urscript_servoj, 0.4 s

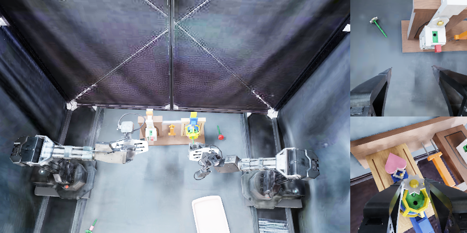R joints -7 -8 47 106 -36 137, 168 -120 136, 63 45 -64, -23 89 40, 29. L joints 3 -8 21 35 77 -102, 136 157 218, 57 -1 -82, 9 -99 7, 61. Camera -240 -37 1267, 44 1 -90, 4 -100 1
servoj([-0.1308, -0.1325, 0.8138, 1.8467, -0.6300, 2.3922]) # right
rq_move(137) # right
servoj([0.0544, -0.1358, 0.3619, 0.6133, 1.3473, -1.7824]) # left
rq_move(3) # left

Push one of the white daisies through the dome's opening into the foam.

servoj([-0.1263, -0.1319, 0.8169, 1.8432, -0.6279, 2.4022]) # right
rq_move(45) # right
rq_move(0) # left
